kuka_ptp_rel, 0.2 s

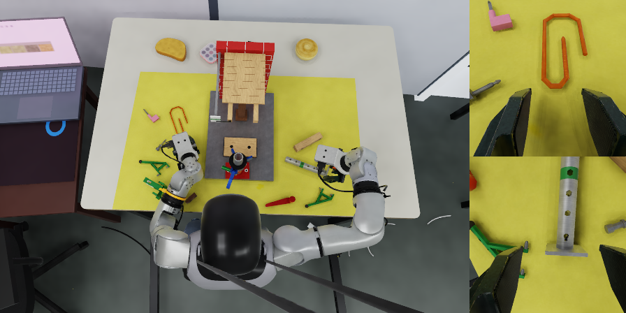R joints -73 -98 80 11 37 9 69, 243 -299 83, 8 28 -96, 94 -33 -2, 61. L joints -28 22 -17 -9 -52 37 60, 364 168 25, 81 30 -51, 34 -94 -1, 41. Camera -5 0 1024, 30 -1 -96, 0 -100 1

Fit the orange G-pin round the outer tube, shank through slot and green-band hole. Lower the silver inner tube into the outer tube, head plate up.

R: PTP_REL {A1 0.02, A2 0.51, A3 0.32, A4 0.61, A5 -1.44, A6 0.76, A7 -0.32}
R: GRIP(60.8)
L: GRIP(40.8)
